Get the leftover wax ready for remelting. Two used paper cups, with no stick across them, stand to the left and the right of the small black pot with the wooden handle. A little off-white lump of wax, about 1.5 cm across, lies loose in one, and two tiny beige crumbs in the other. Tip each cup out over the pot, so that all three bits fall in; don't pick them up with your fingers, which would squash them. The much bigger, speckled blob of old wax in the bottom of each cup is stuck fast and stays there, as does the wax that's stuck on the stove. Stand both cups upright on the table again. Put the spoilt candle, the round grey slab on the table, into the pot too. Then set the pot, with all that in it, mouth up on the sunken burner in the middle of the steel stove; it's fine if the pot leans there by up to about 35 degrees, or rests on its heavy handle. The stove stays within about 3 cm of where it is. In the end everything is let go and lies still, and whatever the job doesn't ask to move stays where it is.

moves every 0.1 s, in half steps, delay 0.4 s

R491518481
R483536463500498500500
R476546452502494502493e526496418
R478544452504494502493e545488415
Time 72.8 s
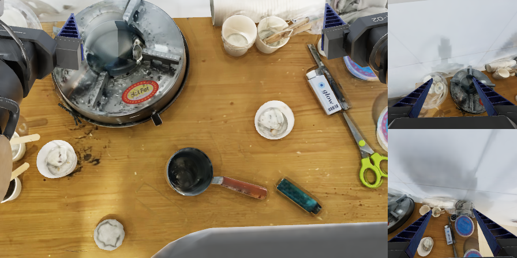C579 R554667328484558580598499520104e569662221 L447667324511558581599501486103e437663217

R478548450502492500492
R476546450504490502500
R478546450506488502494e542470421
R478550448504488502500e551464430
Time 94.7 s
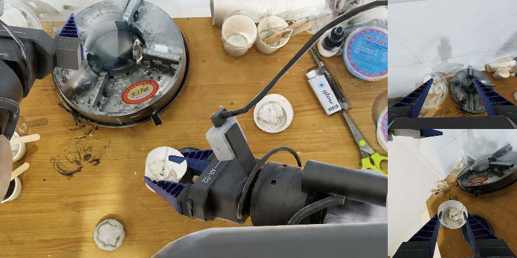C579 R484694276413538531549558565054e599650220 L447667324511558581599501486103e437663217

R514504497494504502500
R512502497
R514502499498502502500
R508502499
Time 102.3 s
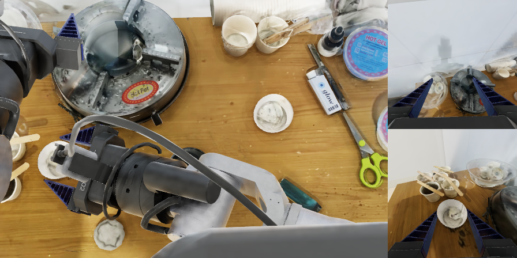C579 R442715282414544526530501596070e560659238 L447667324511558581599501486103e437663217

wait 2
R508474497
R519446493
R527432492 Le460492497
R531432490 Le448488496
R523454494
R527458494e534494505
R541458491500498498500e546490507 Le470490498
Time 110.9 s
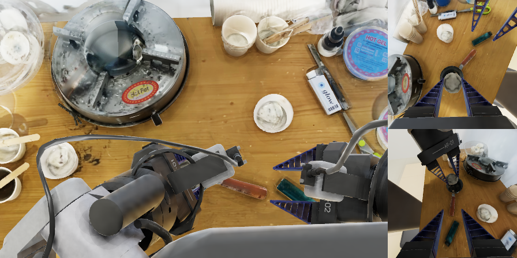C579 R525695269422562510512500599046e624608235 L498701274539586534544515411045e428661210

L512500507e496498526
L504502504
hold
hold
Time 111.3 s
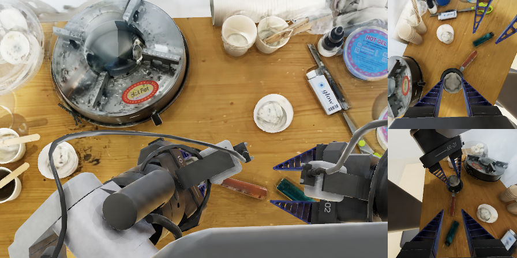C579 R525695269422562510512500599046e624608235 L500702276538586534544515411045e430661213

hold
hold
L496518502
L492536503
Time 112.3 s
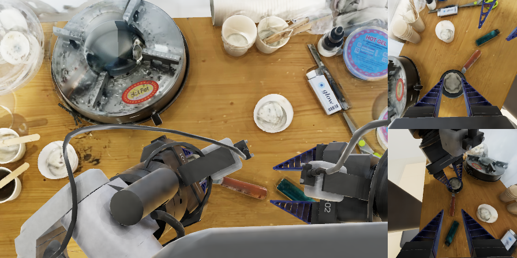C579 R525695269422562510512500599046e624608235 L500707277538586534544516411045e428661214

hold
hold
L500474498
L502448498
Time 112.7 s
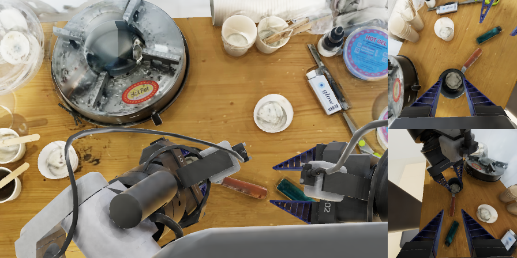C579 R525695269422561510512500599046e624609234 L500709277538586534544516412055e427660213

L492432505502500498510
L473432510502500498510
L473456510502500500506
Re501510488 L461472509502498498506
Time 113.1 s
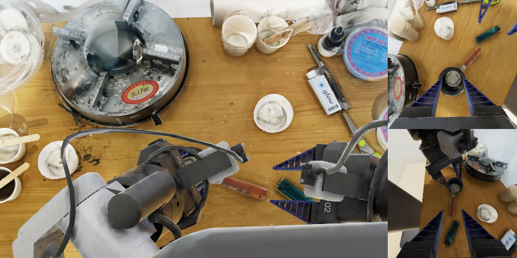C579 R525695269422562510512500599046e624609234 L499706276537587534544516411055e427660213

Re501510486 L443478506500498496506e440476491
L429484509501494492508e426466474
L429490509503494490506
R492506503 L425494506503494490508
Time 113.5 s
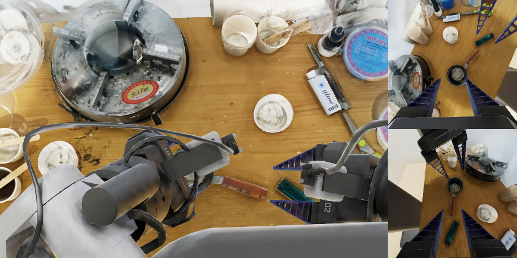C579 R525695269422562510512500599046e624609233 L495695277538586534544516411065e424659216

R483514507498500498500 L427492507501492490506
R481516507496500496500 L425494506501492490508
R481516507494502494500 L427494507501494490506
R484514505493502491500 L431498507501492490508
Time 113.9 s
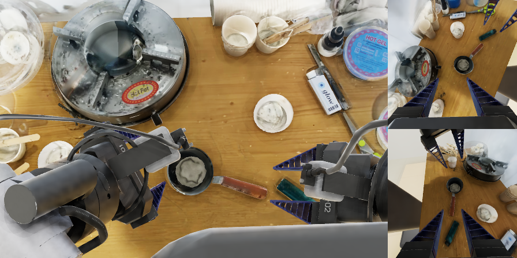C579 R525696269422562510512500599046e624611232 L482693278543583536546514412074e412653210

R486510505493502491500 L437498507501492490506
R488508505491504491500 L448500502501492488500
R488506503491504491500 L456498505501492488500
R488506505491504491500 L464500501501492490500
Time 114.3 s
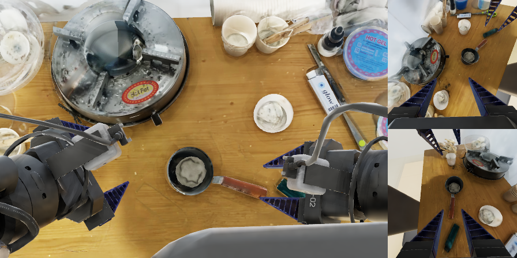C579 R522699270425565508514503599046e622615235 L469691279549579538551510414084e402643200

R486504503491504491500 L468500504501494490500
R488504505491504491500 L474500500501494490500
R488506505491502491500 L474500504501492490500
R492504505496500494500e487518507 L486502501500496494500
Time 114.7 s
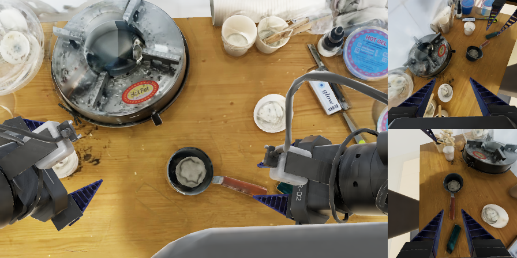C579 R520702271430571506518510598046e619619239 L459690280554574541555506417088e398637192

R494502506498502496500e492516501 L486502501500496496500
R494504502496502496500 L488498501500498494500
R492504501496500498500 L484500501
R494504504 L486500501500498498500
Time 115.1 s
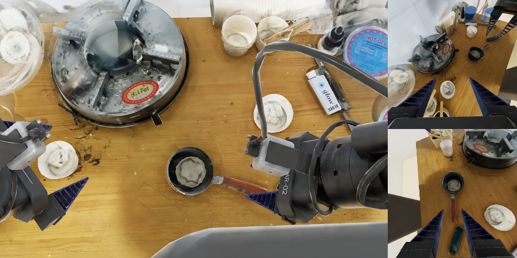C579 R518703271434576502521515597046e616623242 L455690281557569544559503419088e398634188

R496506502498502498500 L486500501
R494506502 L486500501
R494502502 L488500501500498498500
L494500500
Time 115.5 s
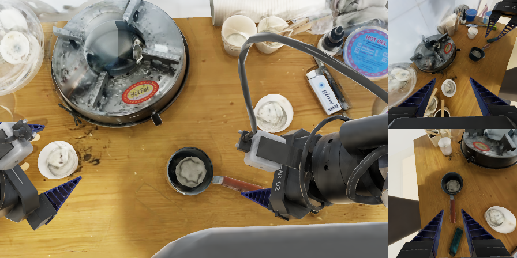C579 R516704272436577501522517596046e614625243 L452689281559567545560501420088e398634187

hold
hold
hold
R488518499
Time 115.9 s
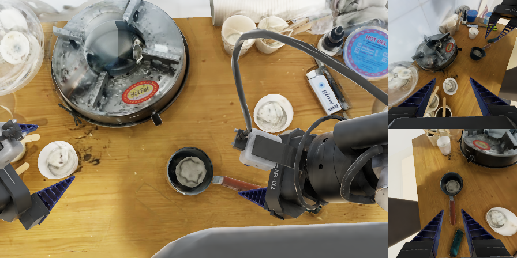C579 R515705272437578501523517596046e613627244 L450689281559567545560501420088e397633186

R476536498500502500500
R474536496498504500500
R478532496
R480526498
R482524497
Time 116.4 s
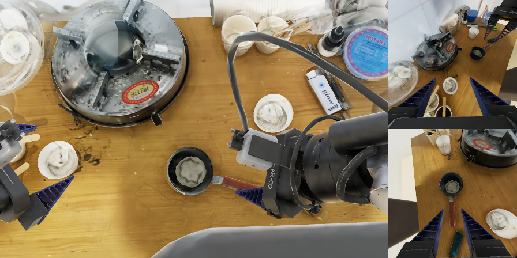C579 R514707273437578502523517596046e612628244 L450689281559567545560500420088e397633186

R490514499500502500460
R496506498500502500460
R500500498500502500469
R498498498500500500486
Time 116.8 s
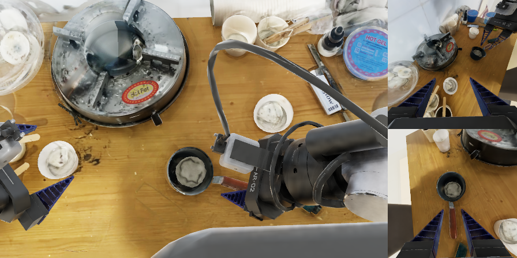C579 R509713272437578502525517595046e608634244 L450689281559567545560500420088e398633186

R500500498500500500486
R500500500500500500486
R491468507
R483436513
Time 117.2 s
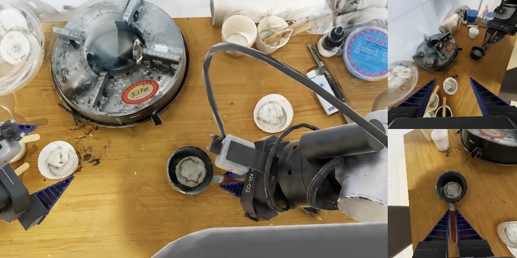C579 R508715272438578503526517595015e606635244 L450689281559567545560500420088e398633186

R472414524502500502490
R474412528502504500490
R470422532502508498490
R466432531500510496490
R461444535500514496490e457512537
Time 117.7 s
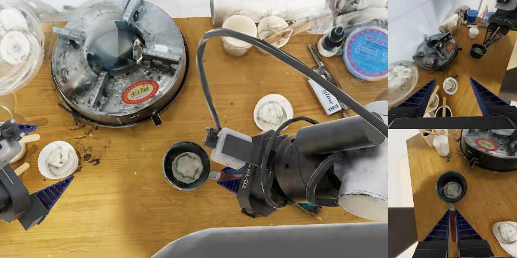C579 R507707274438579503527518595015e606634247 L450689281559567545560500420088e398633186

R459450539500518494490e449514538
R457460539500518494490
R454464547500518494490
R454476549499518492490
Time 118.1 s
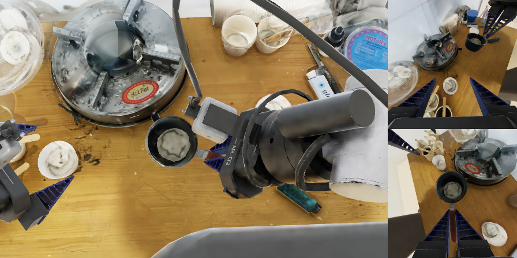C579 R501693280441581507535518592015e601632255 L450689281559567545560500420088e398633186

R452480551501518492490
R452488551501520492490
R452494549499520492490
R454496547499518492490
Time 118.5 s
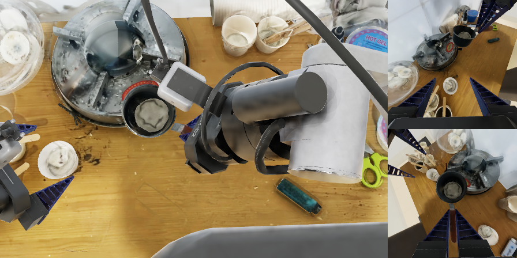C579 R493686288447584513548517586015e589634264 L450689281559567545560500420088e398633186

R458496547499520492490
R463498541499520492490
R467498536499520490490
R474504530499520490490
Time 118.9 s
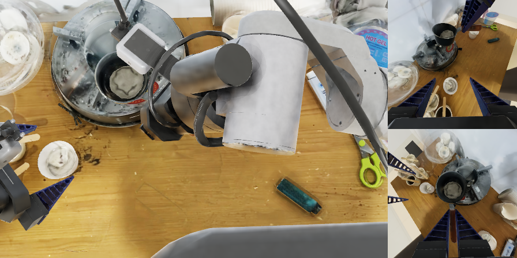C579 R483684298455587520561514578015e574633271 L450689281559567545560500420088e398633186

R478506526499518492490
R487512519499518492490
R489514513498516494490
R491518507498512494490
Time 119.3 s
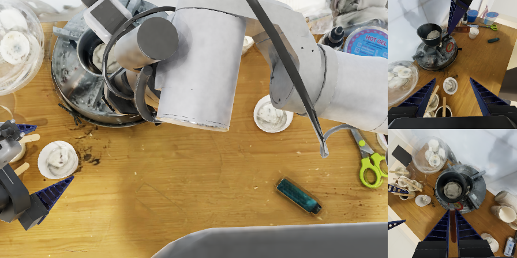C579 R476684306464590525573511568015e560630275 L450689281559567545560500420088e398633186

R495518508498510496490
R498510504e495482510
R498508504e501480512
R499508508
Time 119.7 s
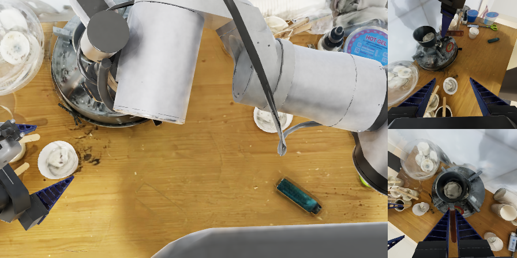C579 R473687309472592528581507558015e552628276 L450689281559567545560500420088e398633186

R500510504
R500510502
R498512502
R498514500e502490506
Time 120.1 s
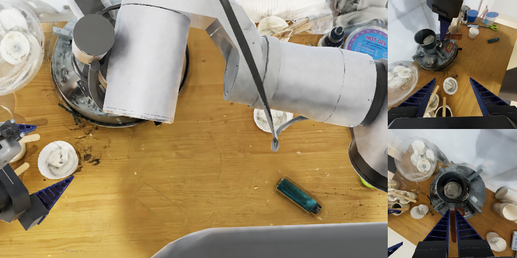C579 R472689310474592528583507556015e550626276 L450689281559567545560500420088e398633186

R498508500e502488506
R502500504
hold
hold
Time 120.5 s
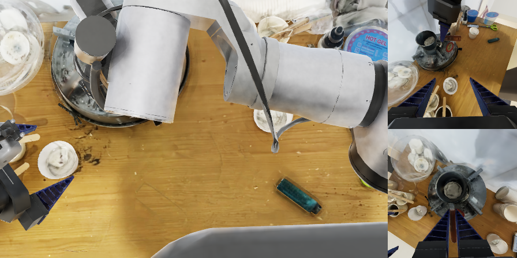C579 R472692310474592528583507556015e550627276 L450689281559567545560500420088e398633186

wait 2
R502504504
R502510506
R502510506
R502512504500502498490
R500514502
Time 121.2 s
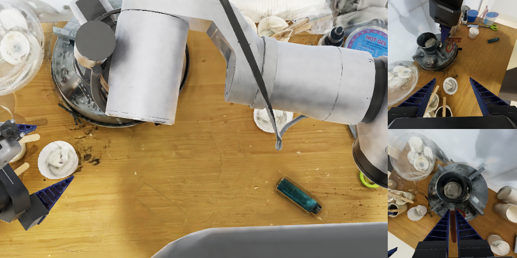C579 R472692310474592528583507556015e550625277 L450689281559567545560500420088e398633186

R500512500e502490506
R500512500e504488506
R504510506502502500490
R502510502
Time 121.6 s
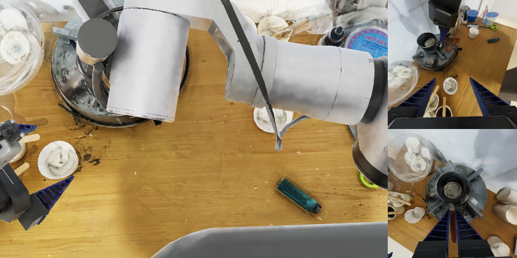C579 R472694312475592529583506555015e550626277 L450689281559567545560500420088e398633186

R502512500
R500514500
R500514500
R498512498e498492504
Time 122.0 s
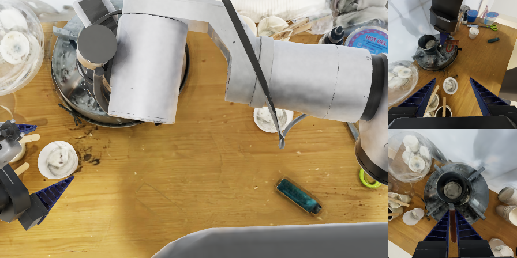C579 R472696312474592529584506555015e550625277 L450689281559567545560500420088e398633186

R498514496e498490504
R502510502
R504512502
R500500500
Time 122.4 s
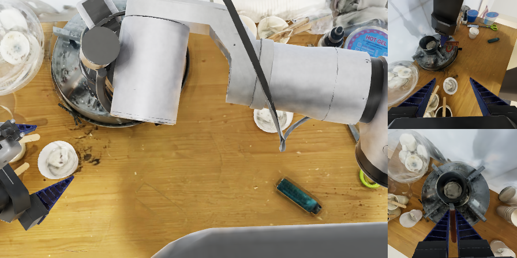C579 R472698312474592529584506554015e550625277 L450689281559567545560500420088e398633186

R500500500
hold
hold
hold
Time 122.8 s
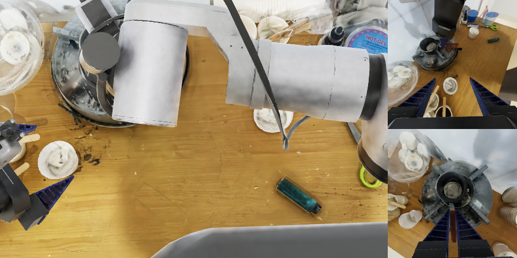C579 R472700312474592529584506554015e550624278 L450689281559567545560500420088e398633186

hold
R500502498500500500522
R500502498500500500522
R500500498500500500518
hold
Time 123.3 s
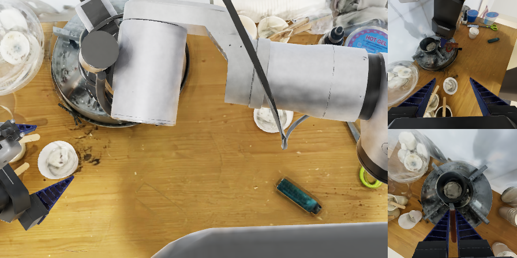C579 R472700312474592529584506554015e550624278 L450689281559567545560500420088e398633186

hold
hold
hold
R504478496
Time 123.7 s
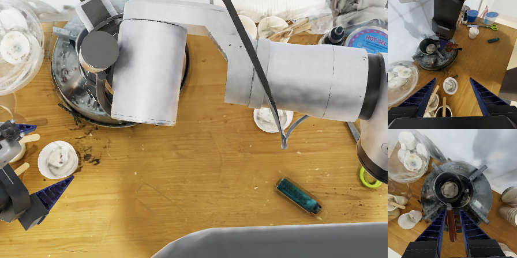C579 R472700312474592529584506554036e550624278 L450689281559567545560500420088e398633186

R509456493
R513442489502500502530
R517442483502498502530
R522446480500498502532
R521448482500500500517
R524450480500500500523
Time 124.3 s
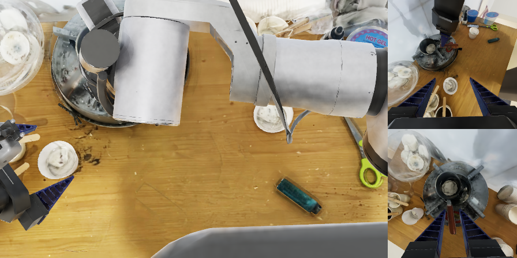C579 R473695311475592529584506554042e552622279 L450689281559567545560500420088e398633186

R524450480502498502515
R515468489502498502508
R502488496
hold
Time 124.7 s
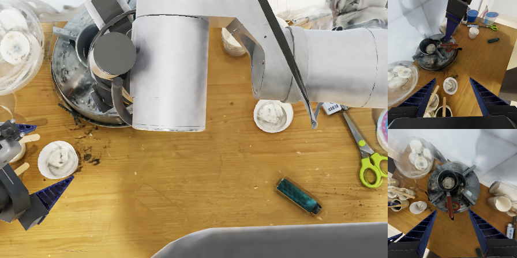C579 R478684307475592529584506554083e558619281 L450689281559567545560500420088e398633186

hold
hold
hold
hold
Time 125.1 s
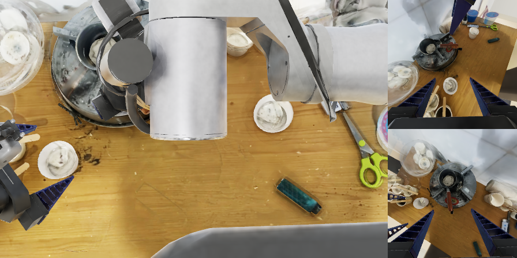C579 R481679305474592529584507555094e561617281 L450689281559567545560500420088e398633186

hold
hold
hold
hold
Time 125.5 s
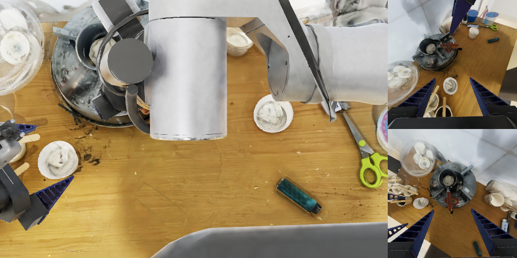C579 R481679305474592529584507555094e561617281 L450689281559567545560500420088e398633186

hold
hold
hold
hold
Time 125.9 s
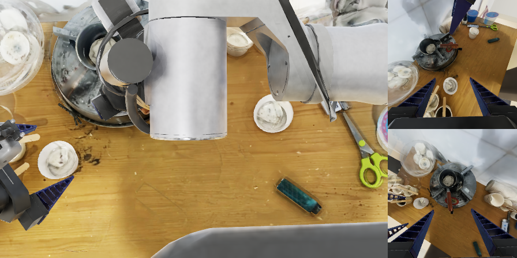C579 R481679305473592529584507555094e561617281 L450689281559567545560500420088e398633186

done
